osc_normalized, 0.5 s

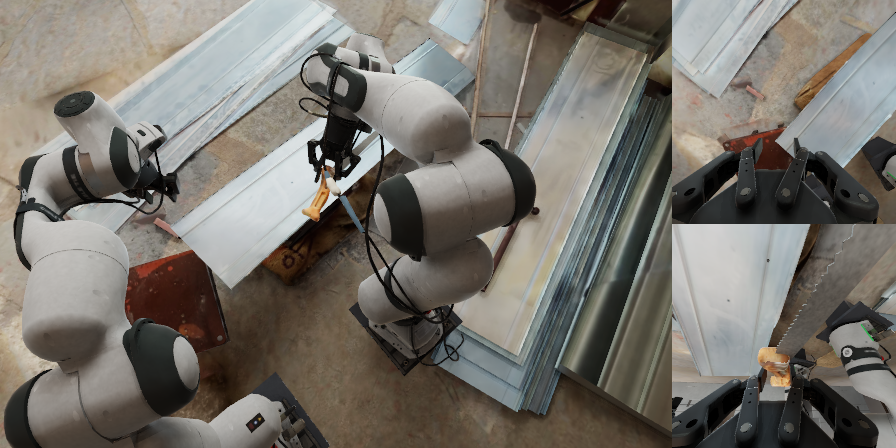R 343 -280 401, -31 62 -72, -89 -45 0, 41. L 557 67 422, -8 3 -100, -58 -81 2, 56. Camera -17 -17 1343, 25 -21 -94, -64 -77 0

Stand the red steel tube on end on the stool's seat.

[-0.630, -0.591, -0.237, 0.008, -0.001, 0.014, 0.98, 0.499, 0.336, -0.660, 0.066, 0.061, 0.599, -0.26]
